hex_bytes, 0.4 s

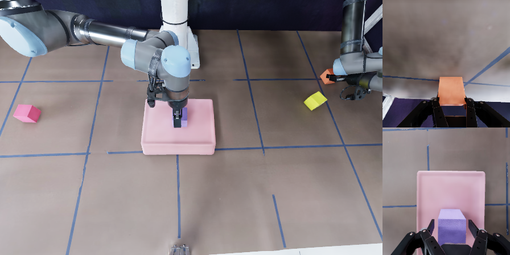R -23 667 357, 0 100 0, -2 0 100, 88. L 818 768 687, -16 67 73, -98 0 -22, 54. Camera 807, 4 91 42, 100 -5 0

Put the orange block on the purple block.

8027FD6CB80080080000679680979F800800800D8E
